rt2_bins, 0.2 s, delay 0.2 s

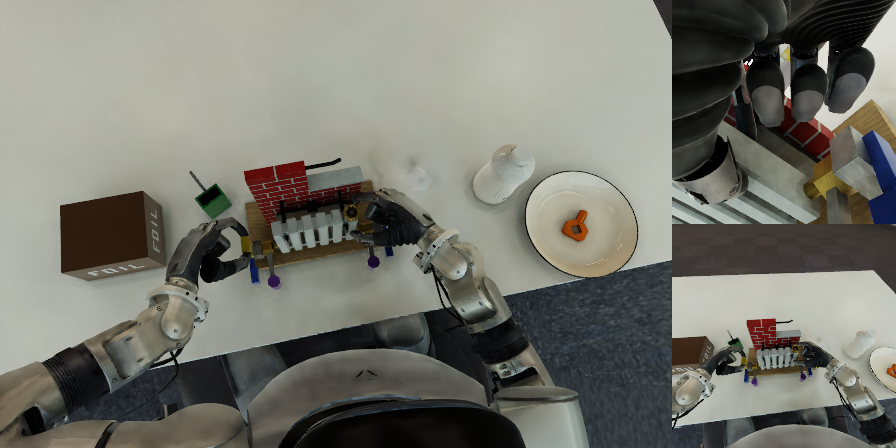R 265 -12 89, -5 89 -46, -98 -12 -12, 23, tips -5 -73 136, -7 -109 136, 3 -76 82, 19 -75 79, 34 -83 75. L 241 144 102, 13 -68 -72, 98 18 1, 22, tips -10 78 132, -12 114 131, 1 81 78, 15 83 79, 31 83 74. Camera 83 26 718, 28 -2 -96, -8 -100 0

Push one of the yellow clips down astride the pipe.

0 128 128 128 128 128 128 230 128 128 128 128 128 128 128 128 128 128 128 128 128 128 128 129 124 125 129 129 126 236 128 128 128 128 128 128 128 128 128 128 128 128 128 128 128
